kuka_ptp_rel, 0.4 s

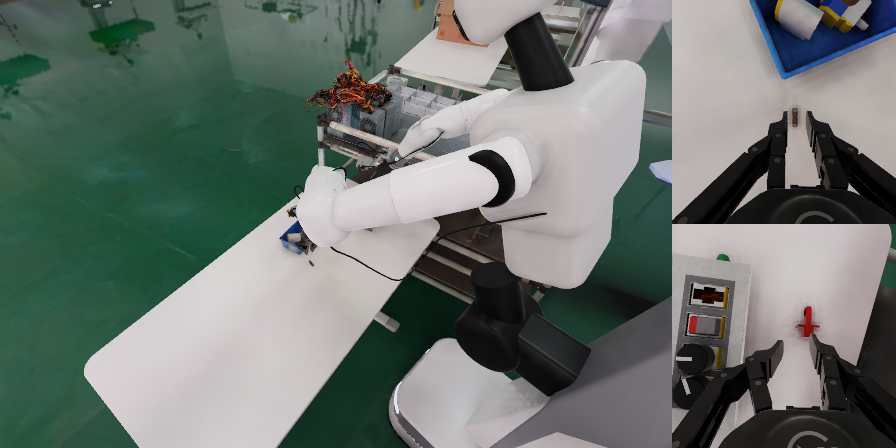R joints 77 -68 -81 65 -142 -46 118, 568 -151 79, 50 11 -86, 45 -88 14, 29. L joints -83 58 81 -74 126 59 -129, 487 222 74, 30 -6 -95, -16 -99 1, 19. Camera -136 689 997, 50 -49 -71, -69 -72 0

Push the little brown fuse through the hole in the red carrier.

R: PTP_REL {A1 -0.53, A2 -1.10, A3 -0.15, A4 -5.22, A5 0.39, A6 3.25, A7 -1.73}
R: GRIP(28.4)
L: PTP_REL {A1 2.08, A2 0.16, A3 0.18, A4 -0.56, A5 3.87, A6 -1.74, A7 -3.27}
L: GRIP(18.2)
